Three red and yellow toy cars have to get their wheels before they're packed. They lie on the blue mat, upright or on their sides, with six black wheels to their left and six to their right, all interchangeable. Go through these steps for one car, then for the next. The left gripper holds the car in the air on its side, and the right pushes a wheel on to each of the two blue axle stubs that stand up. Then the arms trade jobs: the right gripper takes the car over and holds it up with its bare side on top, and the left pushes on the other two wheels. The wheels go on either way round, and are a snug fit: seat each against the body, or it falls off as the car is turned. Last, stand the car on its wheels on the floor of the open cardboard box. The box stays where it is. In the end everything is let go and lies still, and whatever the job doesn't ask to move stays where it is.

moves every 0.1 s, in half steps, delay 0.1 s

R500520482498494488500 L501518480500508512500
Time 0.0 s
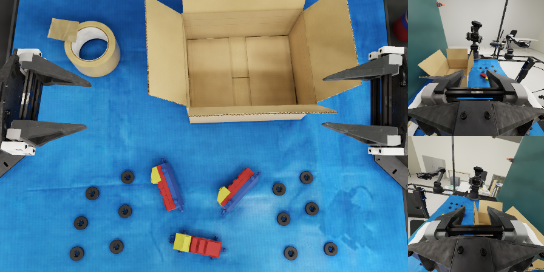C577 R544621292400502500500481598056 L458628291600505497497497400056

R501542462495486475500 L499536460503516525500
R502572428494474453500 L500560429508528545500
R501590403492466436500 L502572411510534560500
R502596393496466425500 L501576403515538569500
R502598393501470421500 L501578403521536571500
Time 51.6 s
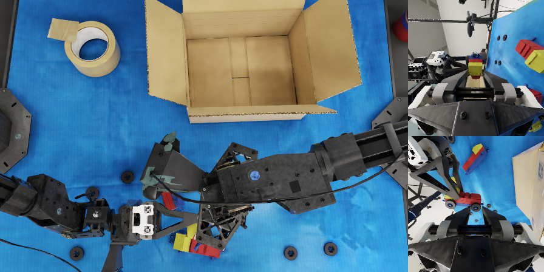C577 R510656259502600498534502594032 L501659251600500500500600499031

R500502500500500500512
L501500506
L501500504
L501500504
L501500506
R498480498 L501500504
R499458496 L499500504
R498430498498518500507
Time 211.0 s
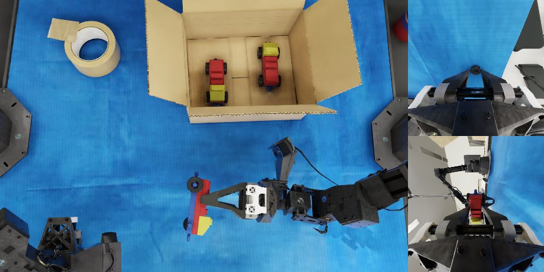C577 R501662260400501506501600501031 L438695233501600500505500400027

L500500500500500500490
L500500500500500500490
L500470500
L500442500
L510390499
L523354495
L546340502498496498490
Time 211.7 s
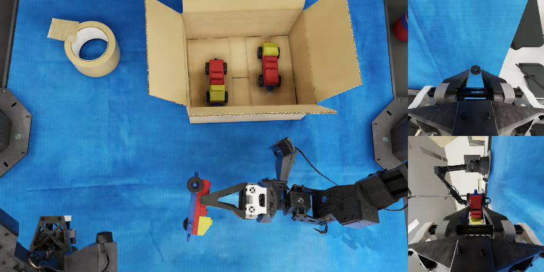C577 R501662260400501506501600501031 L438679233499600502505502400027

L565342511
L600362524500492500490
L623382531502492502490
L644418540502494502490
L656442543
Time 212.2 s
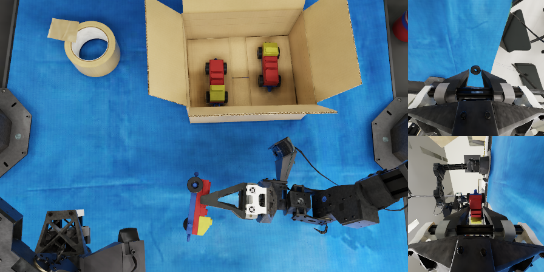C577 R501662260400501506501600501031 L457656238497600504508504400027

L660456544
L660460544499500496490
L644468540497504492490
L626474535495504489490
L589490526497502492490
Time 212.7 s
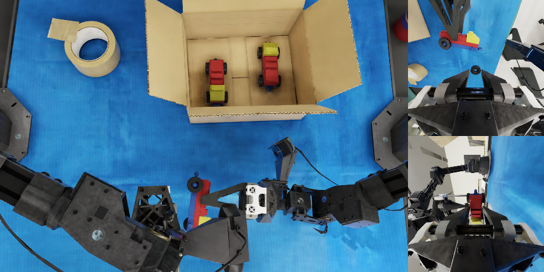C577 R501662260400501506501600501031 L490651247498600503506503400027

L558502516497502494490
L531500508499500494490
L518490504499500494490
L512482504499500494490
L512480504497500494490
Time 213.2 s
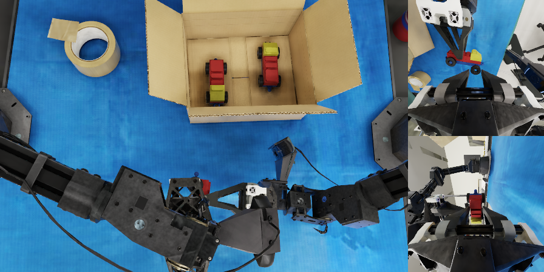C577 R501662260400501506501600501031 L495654248498600503505503400027

L510480503497500494490
L510480503497500494490
L507484505
L506484503
L504488501
L500490500
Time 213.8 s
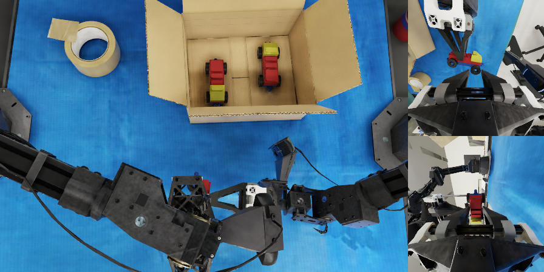C577 R501662260400501506501600501031 L496653248500600502505502400027

L500492500
L498494500
hold
hold
hold
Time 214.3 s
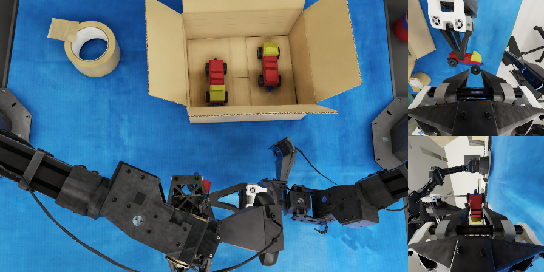C577 R501662260400501506501600501031 L496652248501600502505502400027

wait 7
L498510502
L498520502
L500516502
L500508502
L500504502
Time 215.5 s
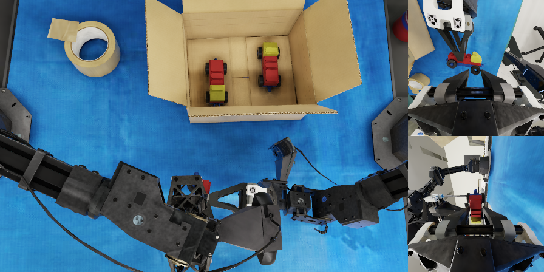C577 R501662260400501506501600501031 L496654248501600502505502400027

L500504502
hold
L498504502
hold
L500506502
L500512502
L502514502
L500514500
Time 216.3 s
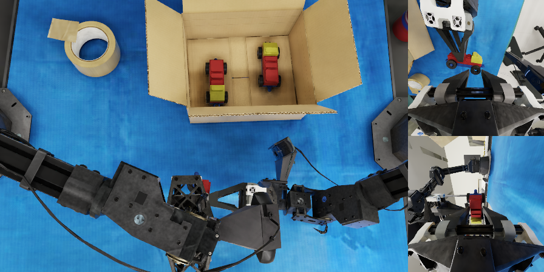C577 R501662260400501506501600501031 L496655248501600502506502400027

L500518500
L500518502
L500516500
L500512502
L500512502
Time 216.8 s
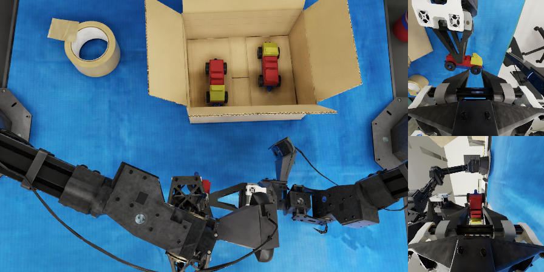C577 R501662260400502506502600501031 L496657248501600501505501400027

L500510502
L500510502
L500510502
L500510502
L500510502
L500510502
L500510502
L500510502
L500510502
L500510502
L500510502
L500510502502500502518
L500510502502500502518
L500510502502500502512
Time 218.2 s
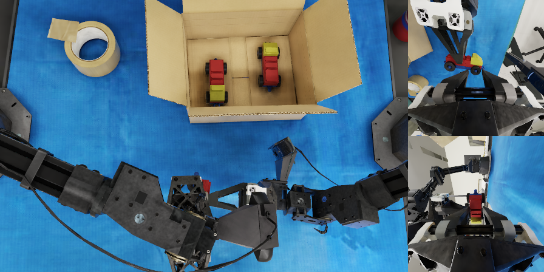C577 R501662260400501507501600501031 L496658249501600502505501400042

L500506500
L500506500
L500506500
L502482498
L505458497
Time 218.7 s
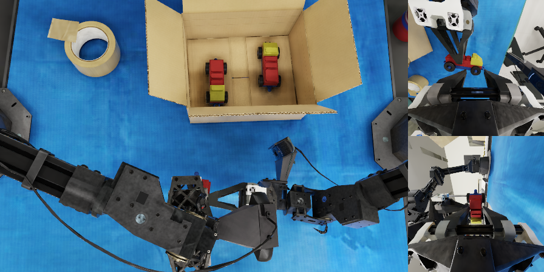C577 R501662260400501506501600501031 L496657249500600502505502400042

R507476491497492495490 L476430499502498502500
R511448481491486493490 L443410500
R520404472487476488490 L397424502500498498500
R529378468488468484490 L362446507
R533364482494464481490 L360470503
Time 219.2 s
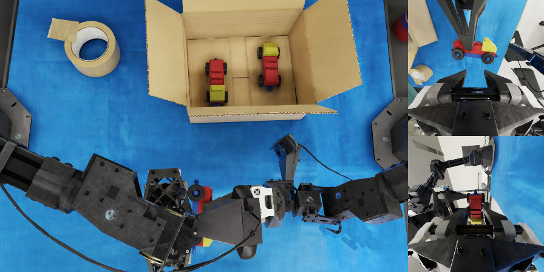C577 R504643252401507488508599493031 L478647251497600504507505400043

R534364503503466476490 L371482501497504494500
R528386548514476470490 L405488501495504493500
R523406582521484464490 L432490499495502493500
R520448624528498455490 L464492497
R518476652532506446490 L483494494
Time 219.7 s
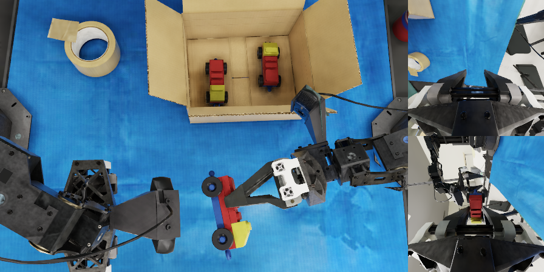C577 R511623266409535476535594506031 L462646253500600503506503400043

R520506666535512434490 L493494493
R526516669532514428490 L495494493
R530528664527514419490 L497492494
R531538662522516410490 L495492491
R531546656515518407490 L497494494
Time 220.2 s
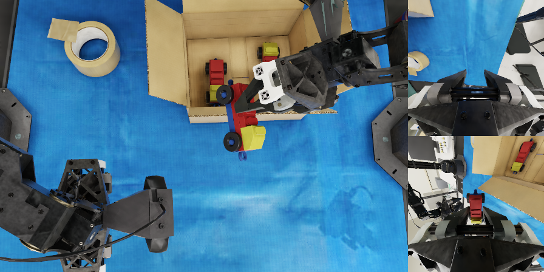C577 R516626298438578494577562518031 L461645252500600502506502400043

R532546650509518406490 L499496496
R531540631501518415490
R529532613498518427490
R521522582495514447490
R516516559495510461490
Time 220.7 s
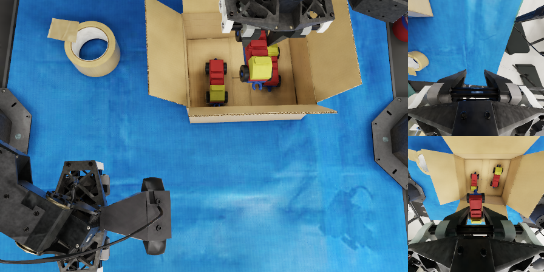C577 R523634325494600501599506508031 L461645252500600502506502400043

R510510532497506479490
R504504515497504492490
R501500506
R501500504
R503502506
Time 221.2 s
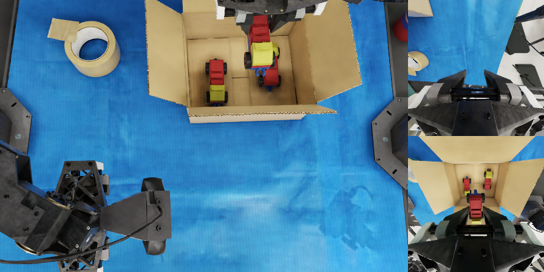C577 R523634327500600500600500507031 L461645252500600502506502400043

R501502504
R501500506
hold
hold
hold
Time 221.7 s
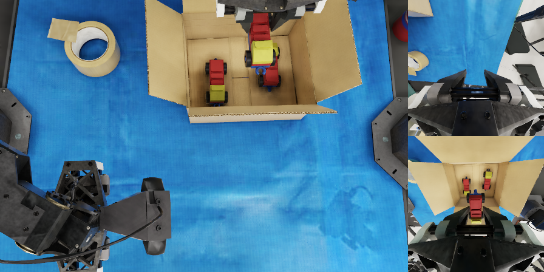C577 R524635328501600499600499506031 L461645252500600502506502400043

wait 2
R500532500
R502562500
R504610499
R506642499500500498490
R506654499
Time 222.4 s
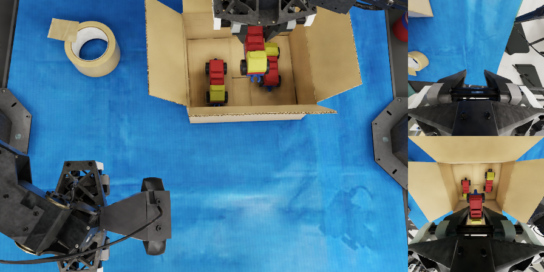C577 R523653328500600500600500506031 L461645252500600502506502400043

R508658499
R508636499
R508614499
R508590499
R510578499
